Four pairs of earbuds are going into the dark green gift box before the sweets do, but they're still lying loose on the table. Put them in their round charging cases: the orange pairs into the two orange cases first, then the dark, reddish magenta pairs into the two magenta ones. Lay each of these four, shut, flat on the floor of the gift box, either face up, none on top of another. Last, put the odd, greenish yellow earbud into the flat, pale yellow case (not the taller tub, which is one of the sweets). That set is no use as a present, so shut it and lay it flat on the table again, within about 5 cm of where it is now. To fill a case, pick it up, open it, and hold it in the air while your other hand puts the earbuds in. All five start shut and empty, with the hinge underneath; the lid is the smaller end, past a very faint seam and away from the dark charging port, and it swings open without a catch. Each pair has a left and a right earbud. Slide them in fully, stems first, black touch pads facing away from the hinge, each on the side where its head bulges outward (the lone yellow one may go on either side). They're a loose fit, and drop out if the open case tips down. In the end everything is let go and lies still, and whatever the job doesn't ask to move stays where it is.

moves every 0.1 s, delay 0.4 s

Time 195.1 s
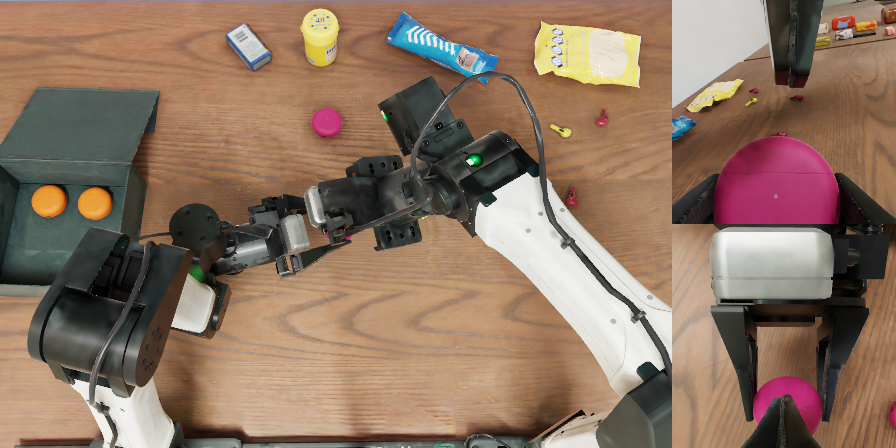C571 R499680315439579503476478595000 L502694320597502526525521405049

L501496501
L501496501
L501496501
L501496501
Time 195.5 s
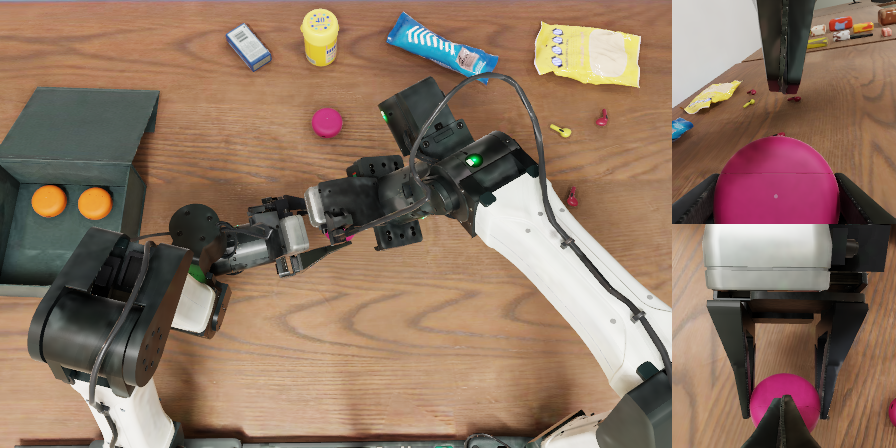C571 R499680316440580504477478595000 L503694320597502525524521405049

L501496501
L501496501
R498505501498499502500 L501496501
R497512502497499505500 L500497502
R495518502495498507500 L500497502
R496523501493497508500 L500497502
R494524501492496509500 L500497502
R494524500491496510500 L500497502
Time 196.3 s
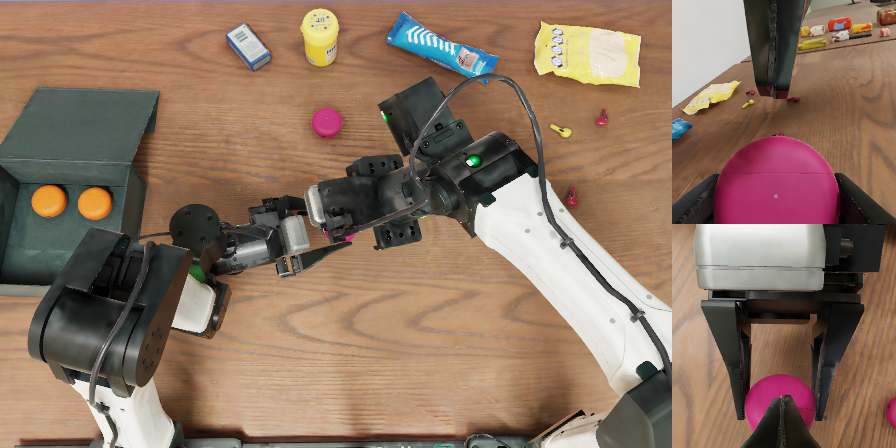C571 R498681316439579505477476594000 L503693319597502524524521405049

R499517500493496507500 L500497502
R505511499495497504500 L500497502
R511511501496498502500 L500497502
R515511502497498502500 L500497502
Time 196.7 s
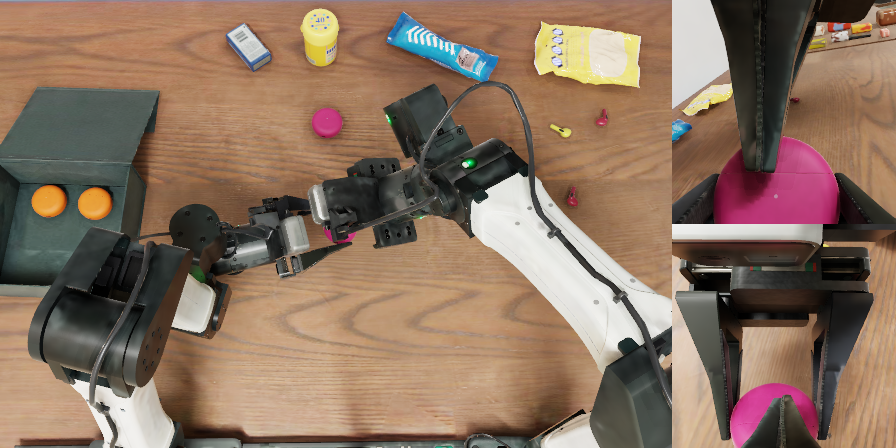C571 R498686318434575502478478595000 L503693319597501524523521405049

R518512503497498501500 L500497502
R520513503497498500500 L500498502
R520516504498499497500 L500498501
R518519504499500494500 L500498501
